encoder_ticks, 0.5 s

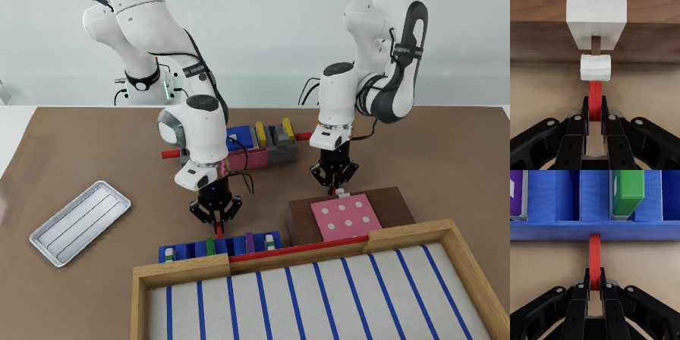R joints 25 24 1 -115 -24 161 40, 619 -102 31, 39 5 -92, 14 -99 0, 13. L joints -23 5 -2 -142 48 163 -75, 505 211 29, 39 7 -92, 17 -99 0, 13. Camera 1060 -13 860, -60 1 -80, 1 100 0
2327,2325,2056,735,1774,3883,2506,13,1791,2102,2026,433,2595,3906,1192,13

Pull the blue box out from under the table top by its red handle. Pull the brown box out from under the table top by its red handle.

2337,2293,2047,682,1749,3908,2524,0,1754,2007,2008,327,2636,3895,1100,0
